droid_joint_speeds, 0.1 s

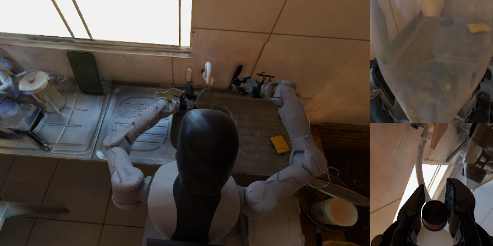R joints 3 -33 23 -82 155 50 -23, 567 -177 283, 46 80 -38, -86 30 -42, 26. L joints 28 -61 -28 -75 35 -40 4, 519 -45 146, 22 -98 0, -98 -22 0, 102. Camera -122 36 1106, 47 2 -88, 9 -100 2

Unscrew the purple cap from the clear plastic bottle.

[0.16, -0.26, -0.15, 0.14, 0.19, -0.30, -0.49, 1.00, -0.01, 0.00, 0.01, 0.00, -0.01, 0.00, 0.01, 0.48]
